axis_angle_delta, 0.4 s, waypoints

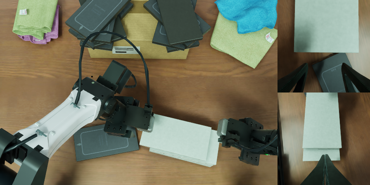R 180 -208 140, 18 60 -78, 97 -25 3, 0. L 236 27 84, -11 -45 -89, -97 24 0, 59. Camera 32 11 904, 35 0 -94, 0 -100 0

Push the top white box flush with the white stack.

right position: 0.0 0.0 0.0; rotation: -0.98 -0.10 0.15 0.1
left position: 0.3 -1.2 0.1; rotation: -0.24 0.53 0.82 0.9; gripper: 5.9
